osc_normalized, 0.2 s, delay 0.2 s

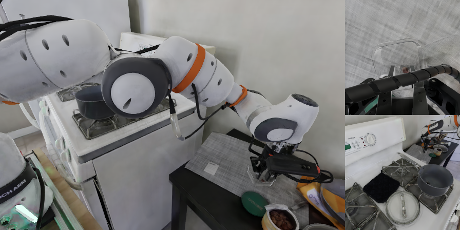R 635 -458 -133, 5 5 -100, 54 -84 -2, 30. Camera 65 -474 404, 65 55 -52, 66 -75 2

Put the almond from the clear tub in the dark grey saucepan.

[-0.001, -0.001, -0.003, 0.000, 0.000, 0.000, 0.32]
